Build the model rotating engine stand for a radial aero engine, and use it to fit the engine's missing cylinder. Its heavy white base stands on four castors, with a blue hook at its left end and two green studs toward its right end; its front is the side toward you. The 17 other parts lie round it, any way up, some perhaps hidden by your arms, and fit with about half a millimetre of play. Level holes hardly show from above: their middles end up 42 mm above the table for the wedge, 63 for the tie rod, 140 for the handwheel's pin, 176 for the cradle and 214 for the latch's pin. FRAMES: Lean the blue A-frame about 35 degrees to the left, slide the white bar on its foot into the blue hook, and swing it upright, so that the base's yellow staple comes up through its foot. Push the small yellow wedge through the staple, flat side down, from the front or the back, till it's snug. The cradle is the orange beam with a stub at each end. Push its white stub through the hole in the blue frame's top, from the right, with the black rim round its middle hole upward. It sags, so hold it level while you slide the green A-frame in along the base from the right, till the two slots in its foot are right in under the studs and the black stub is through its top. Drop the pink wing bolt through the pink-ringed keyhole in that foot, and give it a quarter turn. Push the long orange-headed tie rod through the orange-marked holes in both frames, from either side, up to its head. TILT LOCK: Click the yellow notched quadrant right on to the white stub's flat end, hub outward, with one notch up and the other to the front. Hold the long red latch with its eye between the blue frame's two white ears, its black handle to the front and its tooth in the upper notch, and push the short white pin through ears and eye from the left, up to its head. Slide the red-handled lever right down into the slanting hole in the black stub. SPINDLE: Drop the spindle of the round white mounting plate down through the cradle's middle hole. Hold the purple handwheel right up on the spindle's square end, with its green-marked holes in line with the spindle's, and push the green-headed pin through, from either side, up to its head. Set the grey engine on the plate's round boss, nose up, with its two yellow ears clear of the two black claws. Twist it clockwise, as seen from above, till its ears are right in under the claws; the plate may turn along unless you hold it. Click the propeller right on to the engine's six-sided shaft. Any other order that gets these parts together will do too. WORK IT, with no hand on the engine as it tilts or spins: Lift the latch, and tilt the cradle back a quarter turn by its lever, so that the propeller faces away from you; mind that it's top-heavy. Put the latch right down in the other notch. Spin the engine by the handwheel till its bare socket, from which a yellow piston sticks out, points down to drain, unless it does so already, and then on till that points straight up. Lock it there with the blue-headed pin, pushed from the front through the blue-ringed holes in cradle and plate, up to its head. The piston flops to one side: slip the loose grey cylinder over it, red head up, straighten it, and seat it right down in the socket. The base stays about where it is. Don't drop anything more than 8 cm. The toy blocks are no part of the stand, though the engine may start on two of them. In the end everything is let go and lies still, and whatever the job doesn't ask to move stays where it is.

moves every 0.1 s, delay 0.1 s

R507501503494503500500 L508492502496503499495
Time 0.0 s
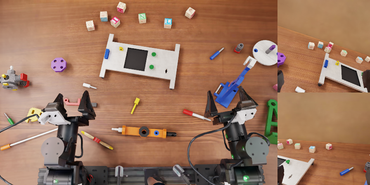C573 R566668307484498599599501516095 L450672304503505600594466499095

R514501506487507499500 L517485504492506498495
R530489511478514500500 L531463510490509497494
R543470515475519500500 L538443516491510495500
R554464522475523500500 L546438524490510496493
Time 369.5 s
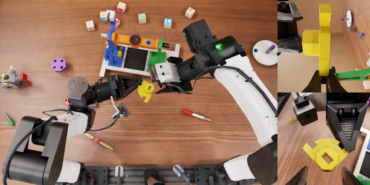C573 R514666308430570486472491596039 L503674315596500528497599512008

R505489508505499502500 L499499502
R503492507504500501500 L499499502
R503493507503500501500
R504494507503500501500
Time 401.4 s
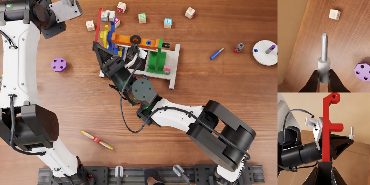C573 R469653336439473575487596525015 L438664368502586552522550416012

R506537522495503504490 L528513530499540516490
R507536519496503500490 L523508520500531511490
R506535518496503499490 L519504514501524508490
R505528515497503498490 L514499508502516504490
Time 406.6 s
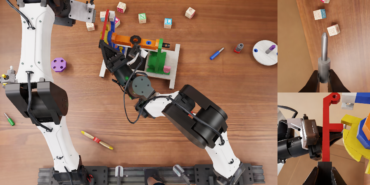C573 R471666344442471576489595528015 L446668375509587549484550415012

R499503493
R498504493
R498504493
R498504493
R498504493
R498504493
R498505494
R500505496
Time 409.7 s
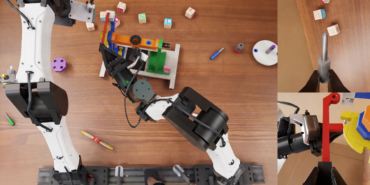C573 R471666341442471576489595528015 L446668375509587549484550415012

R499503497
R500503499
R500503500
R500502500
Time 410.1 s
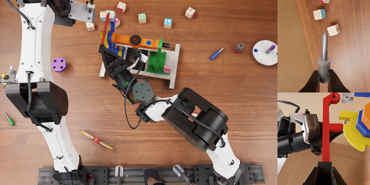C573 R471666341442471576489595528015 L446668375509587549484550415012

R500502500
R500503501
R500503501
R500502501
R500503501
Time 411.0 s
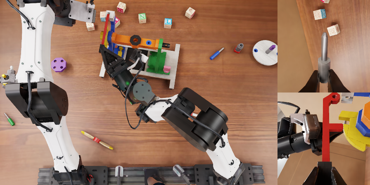C573 R471666340442471576487595527015 L446668375509587549484550415012

R499500501498500499490
R499498501496500499490
R499494500496500500490
R499491500496500501490
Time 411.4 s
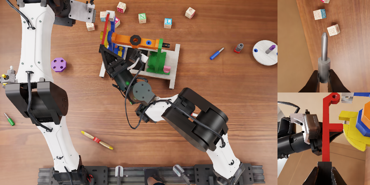C573 R471666341442472577488596526015 L446668375509587549484550415012

R500492500497500501490
R500493500
R500493502
R501492505
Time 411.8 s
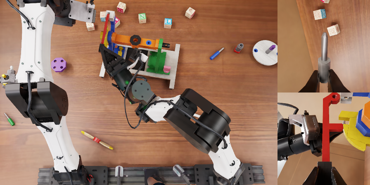C573 R471666341442473577488596524015 L446668375509587549484550415012

R501491507
R500491508498499501490
R499491508
R500492507
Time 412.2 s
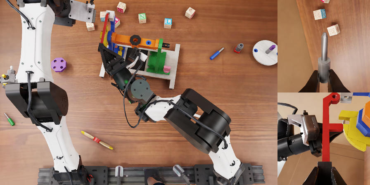C573 R470665341442475578488597523015 L446668375509587549484550415012

R501492505
R502492505
R502493505
R502492505
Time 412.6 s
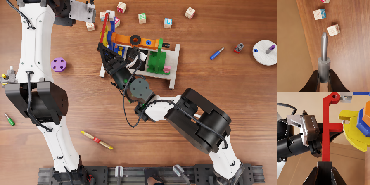C573 R470665342442475578488597522015 L446668375509587549484550415012

R501493503
R501494502
R500494500
R500495500
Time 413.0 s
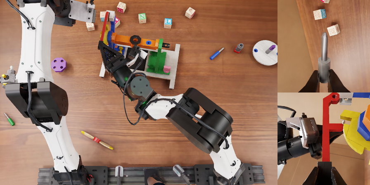C573 R470665343442476578487597521015 L446668375509587549484550415012

R500495499
R500495499
R500495499
R500495500
R500496499
R500497500
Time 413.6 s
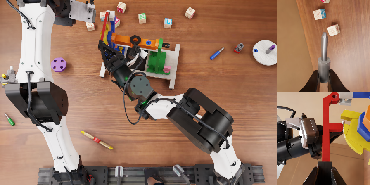C573 R470665343442476578488597521015 L446668375509587549484550415012

R500497500
R500497500
R500497500
R500497500
R500497500
R500497500
R500497500
R500497500
R500498500
R500496499502500501490
R500494499503501501490
R500493499504501501490
R500492499505501501490
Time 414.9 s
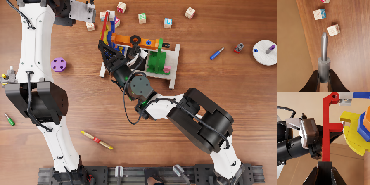C573 R470665343442476578487597521015 L446668375509587549484550415012

R500493499505500500490
R499496499504500499490
R500497501504501499490
R500497503504500499490
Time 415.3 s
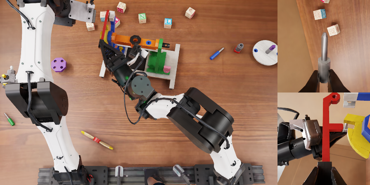C573 R471664343442474578487597522015 L446668375509587549484550415012

R500498504504500500490
R499499505504500499490
R496501502503499499490
R495504500502499498490
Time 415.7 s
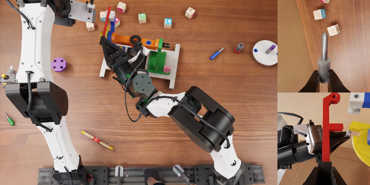C573 R472661345444472578486596524015 L446668375509587549484550415012

R495510498502499498490
R495513498503499498490
R495513498502499497490
R494517499502499496490
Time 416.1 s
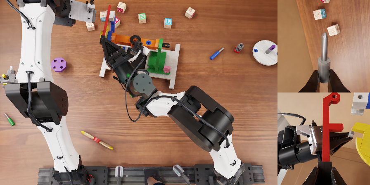C573 R472662345444471577485596525015 L446668375509587549484550415012

R495516498502499497490
R495518498502499497490
R495518498502499497490
R495515498502499497490
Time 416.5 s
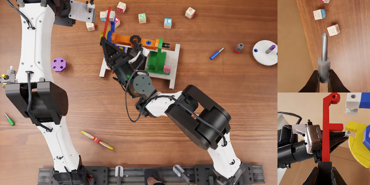C573 R472664345444470577485595526015 L446668375509587549484550415012

R495513498502499497490
R495511498502499497490
R495511498501499497490
R495510498501499497490
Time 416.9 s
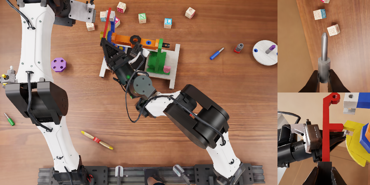C573 R472664345444470577485595526015 L446668375509587549484550415012

R495510498501499497490
R495510498501499497490
R496508498
R498502498
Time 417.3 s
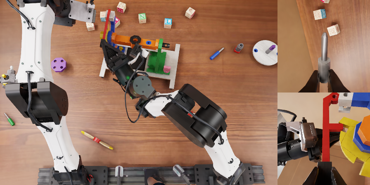C573 R471667345443470577488595528015 L446668375509587549484550415012

R498501499
hold
hold
hold
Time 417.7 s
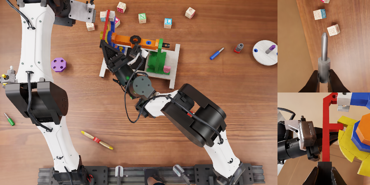C573 R471667345442471576488595527015 L446668375509587549484550415012

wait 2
R500500498
R499501495498500501490
R500501494
R500501493
R499501492
R500501493
R501500493497500500490
R501500493496500500490
R502499493495500500490
R502498494494500500490
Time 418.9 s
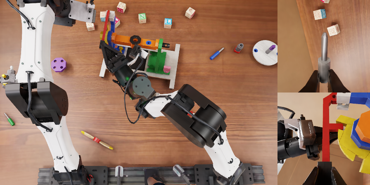C573 R471667344442473577489596526015 L446668375509587549484550415012

R503498494495500501490
R503498494495500501490
R503499495496501501490
R503499496496501501490
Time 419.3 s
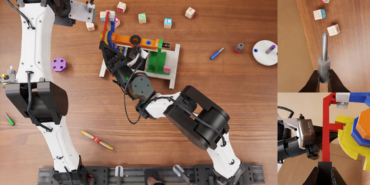C573 R471667344442475577490597524015 L446668375509587549484550415012

R503499496496501500490
R502498496495501499490
R502497498494501498490
R502496500495502498490
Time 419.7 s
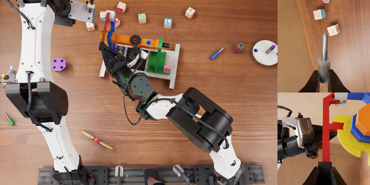C573 R471667343441480578492598519015 L446668375509587549484550415012

R502496500496502498490
R502496500496502498490
R502496500496502498490
R501496500495502498490
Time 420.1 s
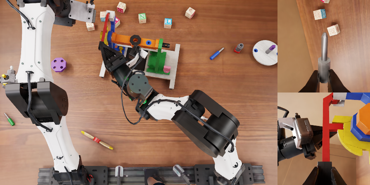C573 R471666343441486580496599515015 L446668375509587549484550415012

R501496501495502498490
R501495502495502498490
R501495503495502498490
R501495504495502498490
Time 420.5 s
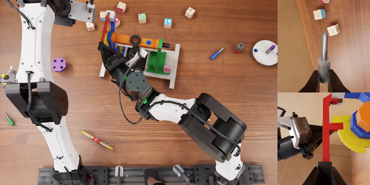C573 R470666343441493580500600509015 L446668375509587549484550415012

R501495505495502500490
R501495505494502501490
R501496506494502501490
R502496506494502502490
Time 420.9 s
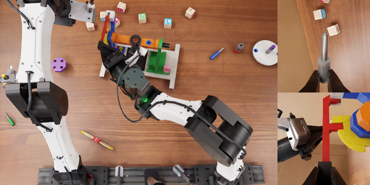C573 R470665343441499581503600503015 L446668375509587549484550415012

R502497506496502502490
R502498505498502502490
R502499505
R502499505
